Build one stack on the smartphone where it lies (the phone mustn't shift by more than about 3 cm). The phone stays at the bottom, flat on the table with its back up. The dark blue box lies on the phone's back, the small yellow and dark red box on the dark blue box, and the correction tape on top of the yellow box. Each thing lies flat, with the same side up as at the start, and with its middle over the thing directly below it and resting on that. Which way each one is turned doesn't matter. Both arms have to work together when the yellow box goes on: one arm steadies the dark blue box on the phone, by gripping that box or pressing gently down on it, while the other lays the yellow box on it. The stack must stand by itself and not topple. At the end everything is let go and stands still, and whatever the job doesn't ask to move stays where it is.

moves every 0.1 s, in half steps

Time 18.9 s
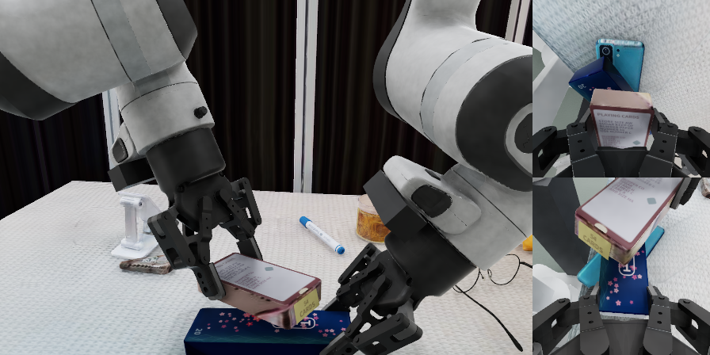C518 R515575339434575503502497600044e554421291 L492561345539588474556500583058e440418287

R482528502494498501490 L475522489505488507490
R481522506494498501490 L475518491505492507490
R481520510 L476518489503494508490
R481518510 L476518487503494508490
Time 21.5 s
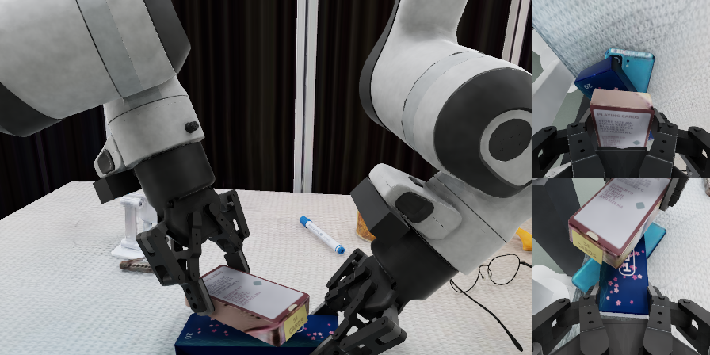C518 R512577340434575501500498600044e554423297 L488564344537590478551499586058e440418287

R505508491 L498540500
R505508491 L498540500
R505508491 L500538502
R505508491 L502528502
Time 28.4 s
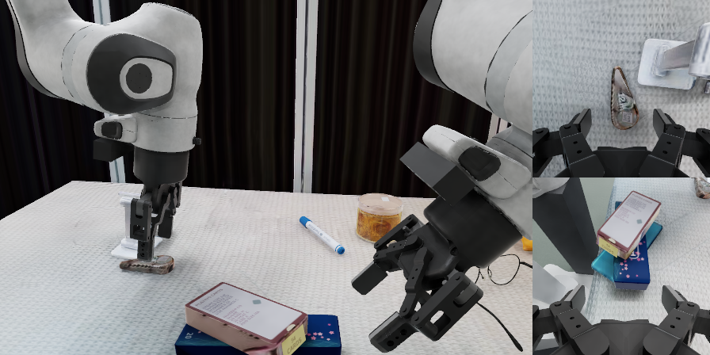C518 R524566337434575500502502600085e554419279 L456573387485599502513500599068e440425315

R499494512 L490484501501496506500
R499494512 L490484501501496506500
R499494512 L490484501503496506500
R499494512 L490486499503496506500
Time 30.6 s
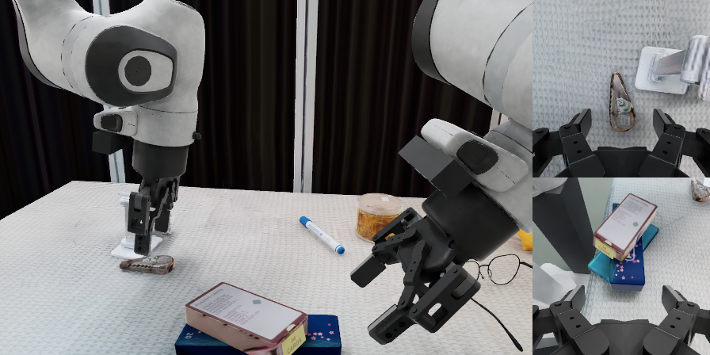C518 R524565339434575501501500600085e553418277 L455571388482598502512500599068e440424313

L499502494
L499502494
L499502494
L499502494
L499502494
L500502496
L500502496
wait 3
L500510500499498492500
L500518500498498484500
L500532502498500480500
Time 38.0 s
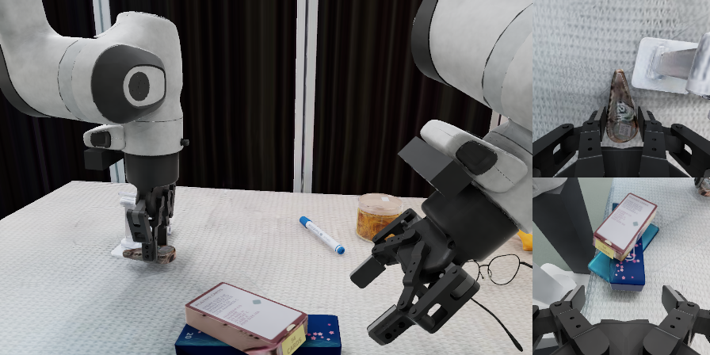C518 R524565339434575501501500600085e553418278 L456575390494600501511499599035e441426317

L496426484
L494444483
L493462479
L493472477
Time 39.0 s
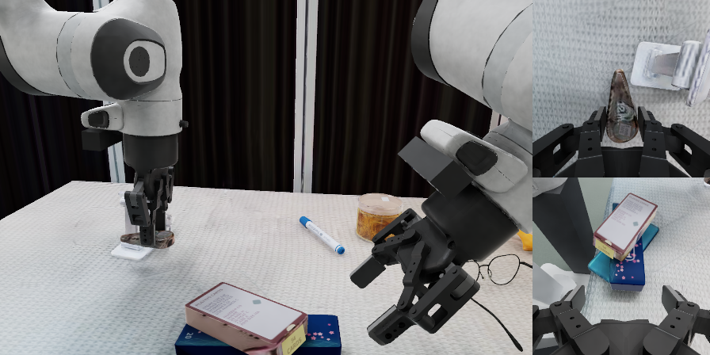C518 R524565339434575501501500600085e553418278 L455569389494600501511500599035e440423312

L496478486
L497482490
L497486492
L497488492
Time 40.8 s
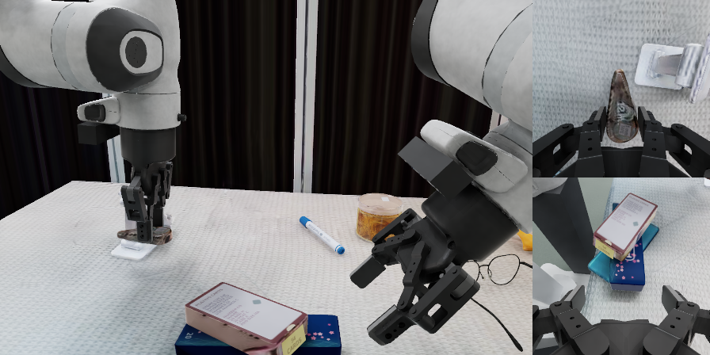C518 R524565339434575501501500600085e553418278 L455567388493600501511500599035e439422308

hold
hold
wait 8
L509488491500506500490
L518474480500512500490
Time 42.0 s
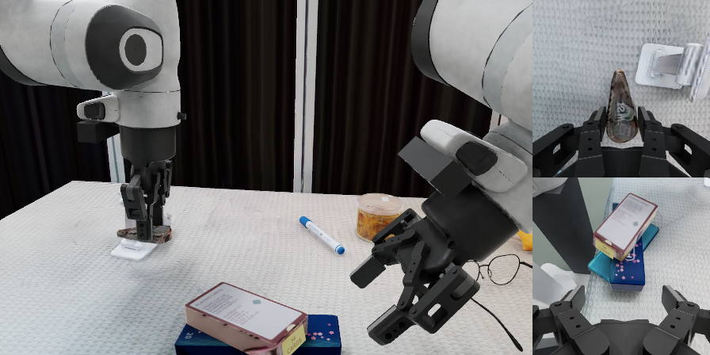C518 R524565339434575501501500600085e553418278 L456566387493600501512500599035e439422307

L542458451500526500490
L561444422500538500490
L585446389502548500490
L603452365502554500490
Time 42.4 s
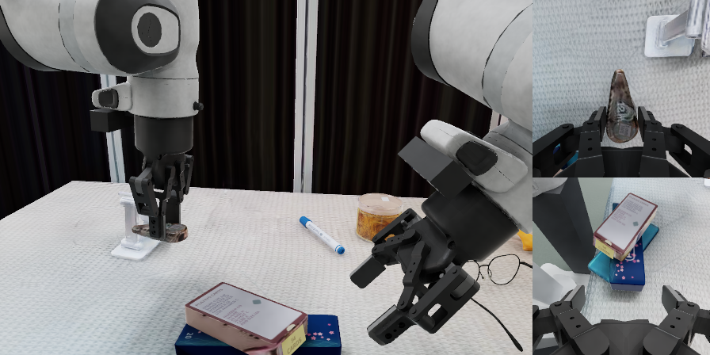C518 R524565339434575501501500600085e553418278 L465561378494600501529501596035e439419297

L611464350504556500490
L612474343504556500490
L607482350504556500490
L602484359502554500490
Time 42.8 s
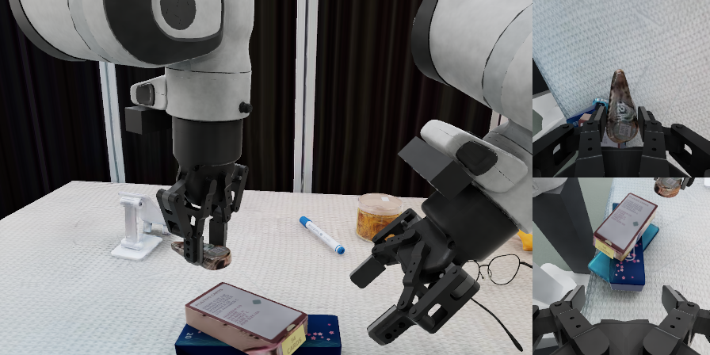C518 R524565339434575501501500600085e553418278 L481558358494600503552501586035e439418282

L587484385502546500490
L573484407502540500490
L549504440502528498490
L530526462502518498490
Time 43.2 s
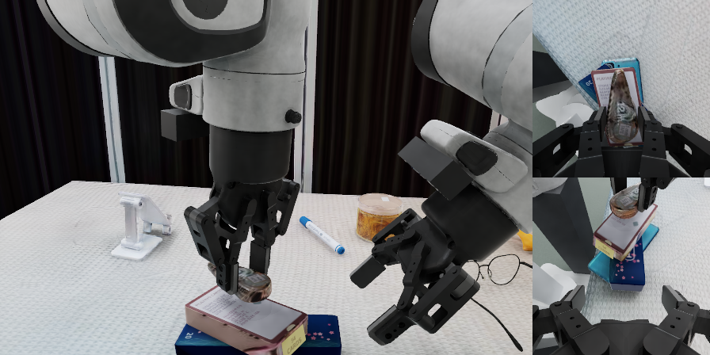C518 R524565339434575501501500600085e553418278 L494557341494600504569501572035e436418275

L514538482502510498490
L509544495502506498490
L510542499
L513536505
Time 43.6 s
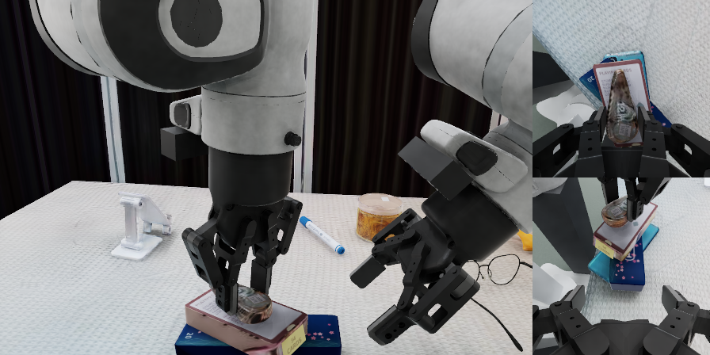C518 R524565339434575501501500600085e553418278 L494561338494600505571501571035e438418276

L513526507
L511518509
L511512511
L511510511
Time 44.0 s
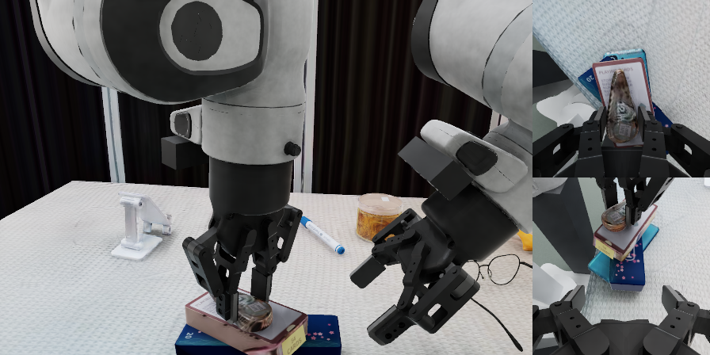C518 R524565339434575501501500600085e553418278 L494563338494600504571501571035e439418279

L511510511
L511510511
L511510511
L511510507
L509508505
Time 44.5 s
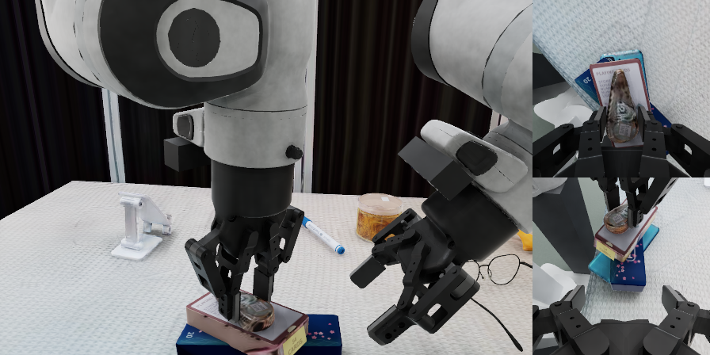C518 R524565339434575501501500600085e553418278 L494564339495600506572500570035e440418280

L508506503
L506506501
L504504502
L504504502
L504506502
L504506502
L504506502
L504506502
L504506502
L504504500
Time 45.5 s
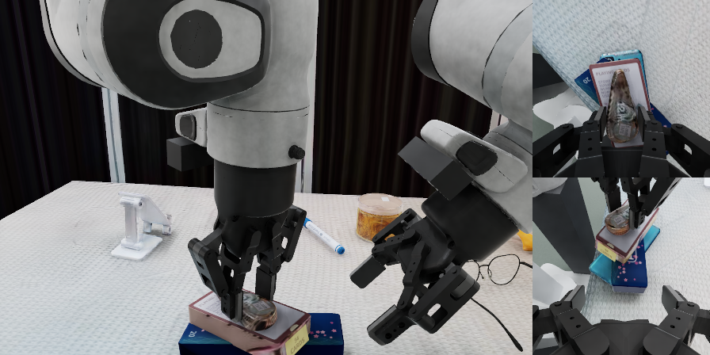C518 R524565339434575501501500600085e553418278 L495564339495600506572500570035e440418280

L502504500
L502504498
L500504498
L500504498
L500504498
L500504498498500500533
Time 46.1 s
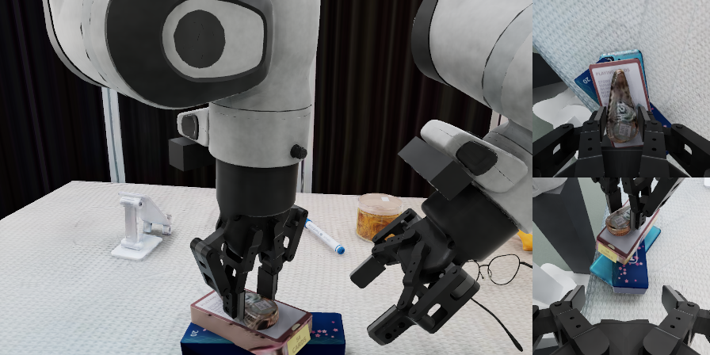C518 R524565339434575501501500600085e553418278 L495564340495600506571499570035e441418281

L500504498498500500533
L500504498498500500533
L500504498498500500525
L500498500500500498513
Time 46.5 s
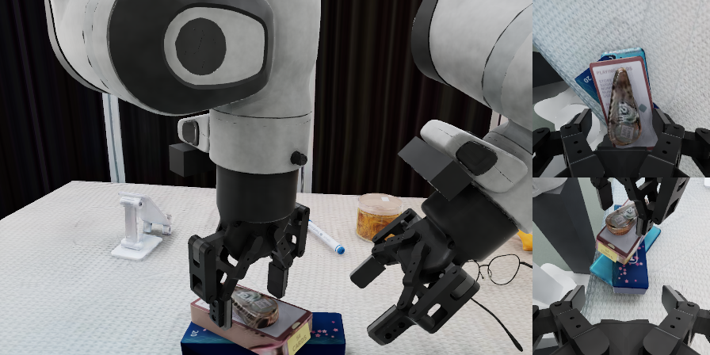C518 R524565339434575501501500600085e553418278 L495565339495600505572501570068e441418282

L500494502
L498490504
L498490504
L498490502
L498490502
L498490502
L498490502
L498490502
L498490502
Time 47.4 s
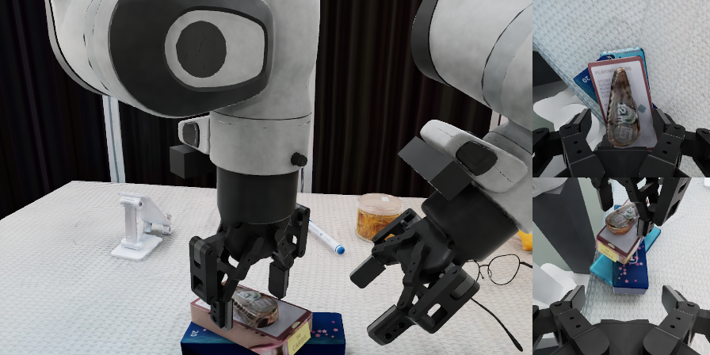C518 R524565339434575501501500600085e553418278 L495566339495600505571500570068e442418283

L498480500
L498470500
L496444500
L494420499
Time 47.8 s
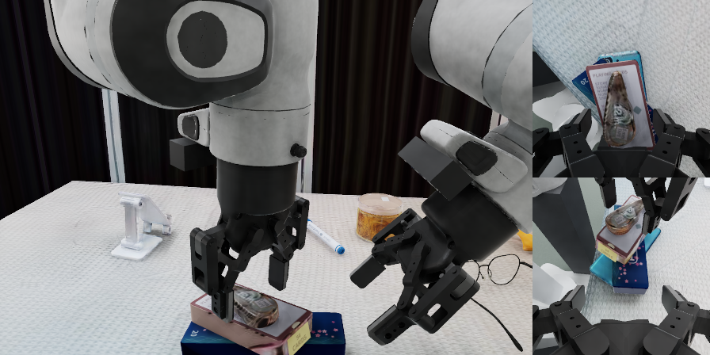C518 R524565339434575501501500600085e553418278 L495563341495600505571500571068e440418281

L489398509
L484384520
L477392527
L475408529
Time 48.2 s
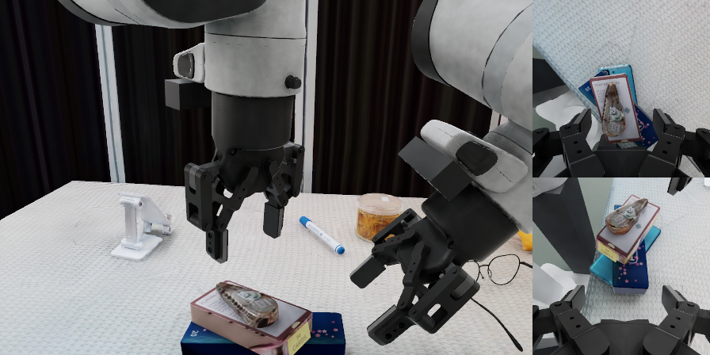C518 R524565339434575501501500600085e553418278 L494549346495600506571499571068e432419271

L478434521
L482456516
L485476506
L488488497
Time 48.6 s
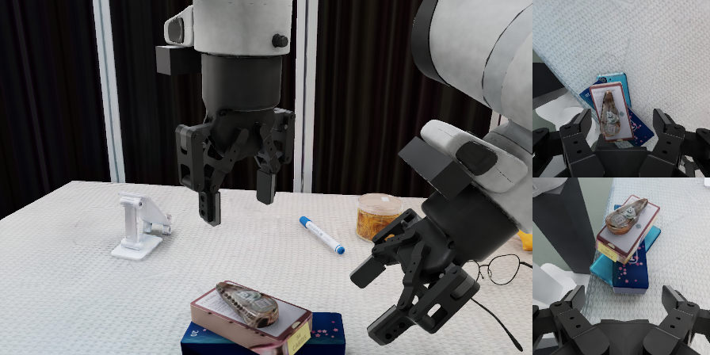C518 R524565339434575501501500600085e553418278 L492542350496600507571498571068e429419268

L491492493
L493494491
L493494491
L493494491
L493494491
L493494491
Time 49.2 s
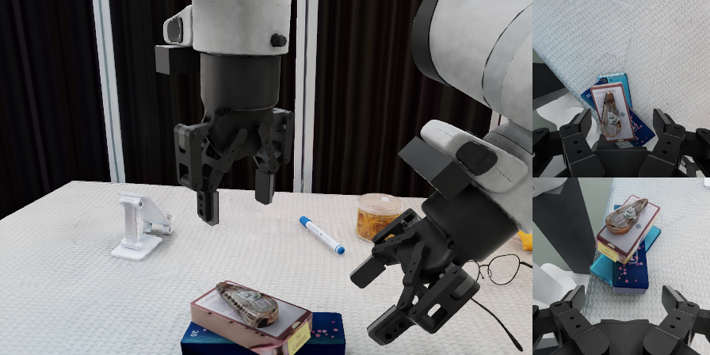C518 R524565339434575501501500600085e553418278 L492542350496600506571499570068e429419268

L493492493
L495492495
L498492496
L500494496
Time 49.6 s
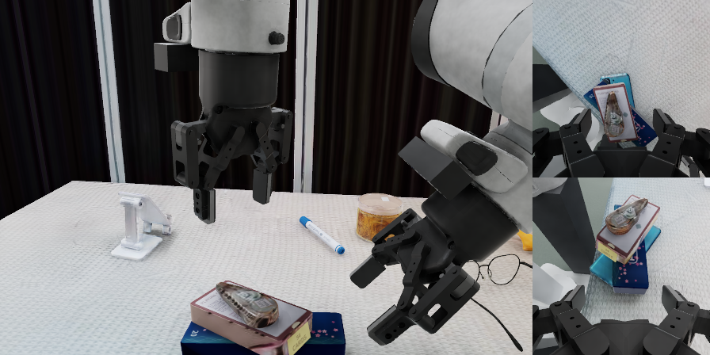C518 R524565339434575501501500600085e553418278 L491542350495600505572500570068e429420267

L500496496
L500498496
hold
hold
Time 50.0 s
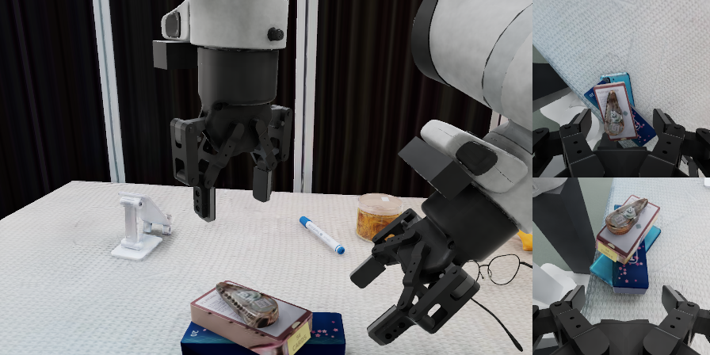C518 R524565339434575501501500600085e553418278 L491541349496600505572500570068e428420266

hold
hold
hold
hold
hold
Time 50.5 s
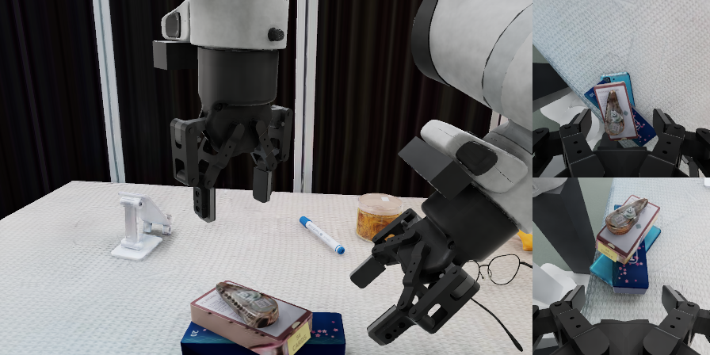C518 R524565339434575501501500600085e553418278 L491541349495600505572500570068e428420266

hold
hold
hold
hold
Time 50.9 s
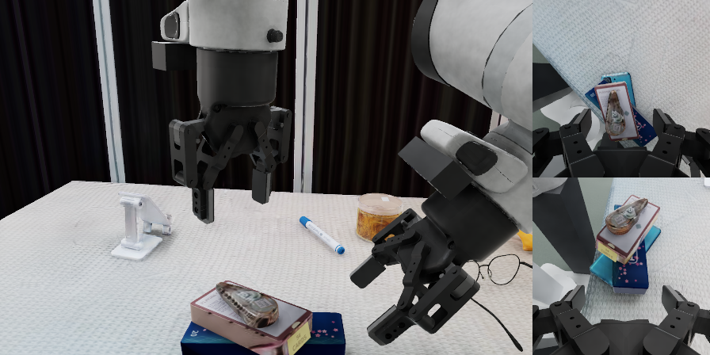C518 R524565339434575501501500600085e553418278 L491541349495600505572500570068e428420266

hold
hold
hold
hold
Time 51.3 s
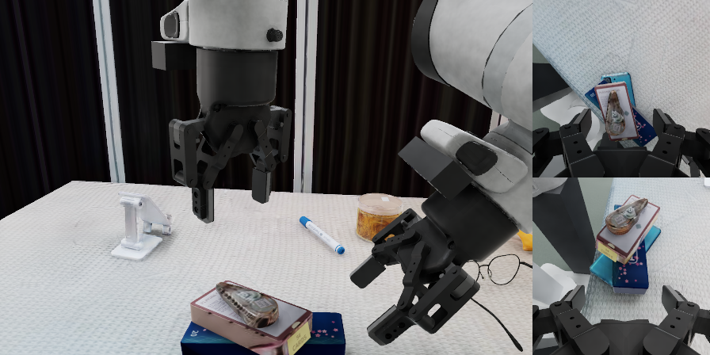C518 R524565339434575501501500600085e553418278 L491541349495600505572500570068e428420266

hold
hold
hold
hold
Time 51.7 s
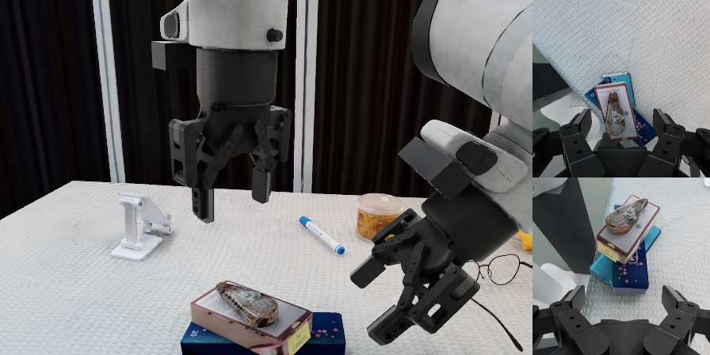C518 R524565339434575501501500600085e553418278 L491541349495600505572500570068e428420266

done
